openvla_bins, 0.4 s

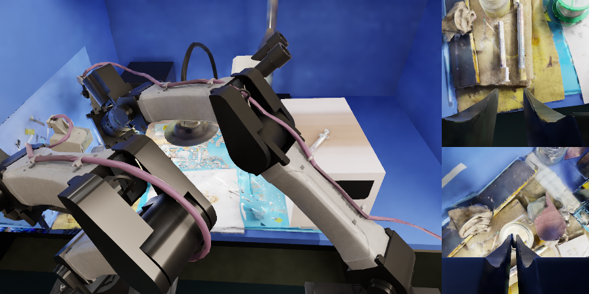R -276 0 771, -57 19 80, 70 -39 60, 5. L -277 97 648, 15 -10 98, 98 17 -13, 28. Camera 557, -4 -77 -63

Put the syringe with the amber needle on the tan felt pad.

128 129 129 127 129 129 58 128 128 128 128 128 128 83
